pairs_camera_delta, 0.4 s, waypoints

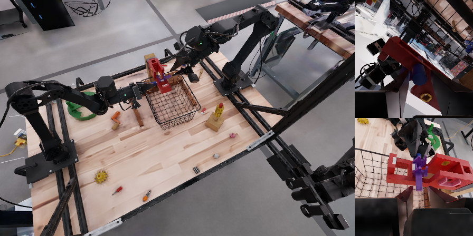R -17 -201 739, -75 40 53, -39 -91 13, 18. L -121 -152 763, 90 -36 22, -34 -30 89, 29. Camera 774, 1 -50 -87

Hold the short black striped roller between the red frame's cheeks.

R: position x=+0 y=+1 z=+0 rotation rx=+0.1 ry=+0.3 rz=+0.7 grip=-1 | L: position x=-18 y=+7 z=-4 rotation rx=+0.0 ry=+0.1 rz=+0.4 grip=-1
